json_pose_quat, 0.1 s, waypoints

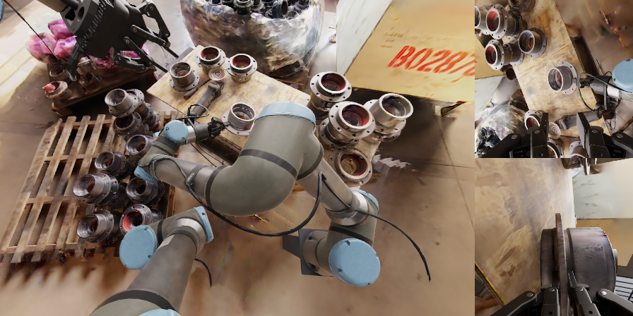R 522 106 77, 54 -76 -36, 21 -29 93, 13. L 424 199 492, 28 -41 -87, -50 71 -50, 38. Camera 71 7 762, 38 5 -92, 6 -100 -3
{"right": {"position": [0.522, 0.106, 0.077], "rotation": [0.540, 0.784, 0.253, 0.171], "gripper": 0.013}, "left": {"position": [0.424, 0.199, 0.492], "rotation": [0.077, -0.289, 0.922, -0.246], "gripper": 0.038}}

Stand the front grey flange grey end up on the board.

{"right": {"position": [0.517, 0.115, 0.056], "rotation": [0.600, 0.739, 0.239, 0.190], "gripper": 0.012}, "left": {"rotation": [0.075, -0.294, 0.921, -0.246]}}
